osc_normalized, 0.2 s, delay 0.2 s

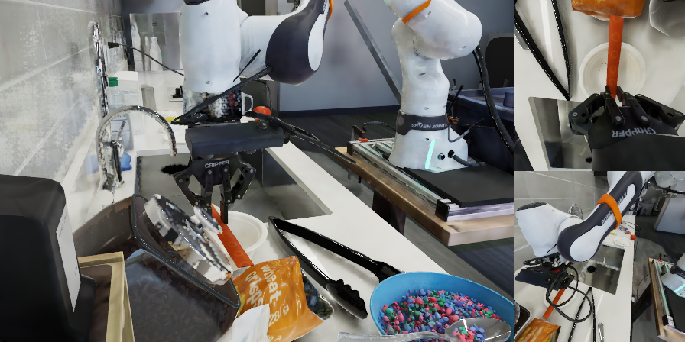R 578 324 243, 0 0 -100, 99 17 0, 23. Camera 639 931 553, -20 -92 -35, -98 21 0

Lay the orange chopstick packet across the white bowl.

[-0.002, -0.001, 0.002, 0.000, 0.000, 0.000, 1.00]
